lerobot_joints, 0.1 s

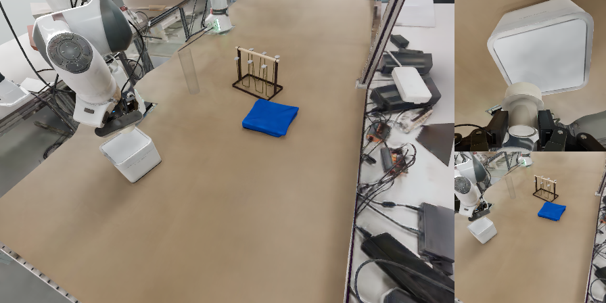R joints -13 -6 -24 -135 -5 95 -1, 239 -201 201, -48 30 -82, -53 -85 0, 37. Camera 844 -537 645, -35 55 -76, 90 41 -11
{"j1.pos": -13.4, "j2.pos": -5.8, "j3.pos": -23.6, "j4.pos": -134.6, "j5.pos": -4.8, "j6.pos": 95.1, "j7.pos": -1.3, "grip.pos": 57}

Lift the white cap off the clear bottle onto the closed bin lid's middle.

{"j1.pos": -14.1, "j2.pos": -3.3, "j3.pos": -24.4, "j4.pos": -132.8, "j5.pos": -5.0, "j6.pos": 95.4, "j7.pos": -3.0, "grip.pos": 0}
